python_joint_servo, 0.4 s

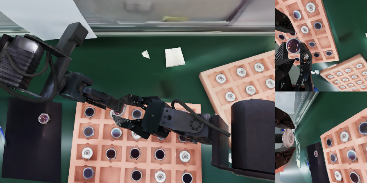R joints -40 -52 87 -129 136 -28 12, 260 45 256, 27 74 -61, -94 35 0, 41. L joints -37 50 -54 -103 130 66 38, 265 62 277, -21 -58 -79, -27 -74 61, 60. Camera 179 5 785, 24 -2 -97, -2 -100 2
right.servo_j([-0.695, -0.914, 1.514, -2.253, 2.370, -0.496, 0.217])
right.gripper.move(0.041)
left.servo_j([-0.641, 0.873, -0.942, -1.795, 2.271, 1.152, 0.661])
left.gripper.move(0.060)

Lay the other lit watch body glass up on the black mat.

right.gripper.move(0.030)
left.servo_j([-0.612, 0.827, -0.952, -1.775, 2.203, 1.129, 0.637])
left.gripper.move(0.058)
